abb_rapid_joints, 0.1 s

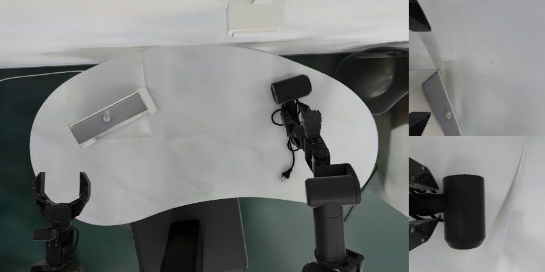R joints 9 -46 -16 -106 -39 65 13, 442 -473 50, 54 8 -84, 14 -99 0, 44. L joints 46 15 7 -148 12 22 0, 374 235 207, 96 -12 -25, -13 -99 -4, 108. Camera 570 -206 1166, -16 3 -99, -12 -99 -1
T_ROB_R: MoveAbsJ [9.2,-46.4,-16.0,-106.2,-38.6,64.9,13.4], vmax, fine, tool0;
T_ROB_R: g_MoveTo 44.4;
T_ROB_L: MoveAbsJ [46.1,14.8,6.7,-148.4,12.0,22.5,0.4], vmax, fine, tool0;
T_ROB_L: g_MoveTo 108.0;

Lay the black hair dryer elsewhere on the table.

T_ROB_R: MoveAbsJ [9.9,-46.4,-15.7,-105.0,-38.0,63.5,13.9], vmax, fine, tool0;
T_ROB_R: g_MoveTo 0.0;
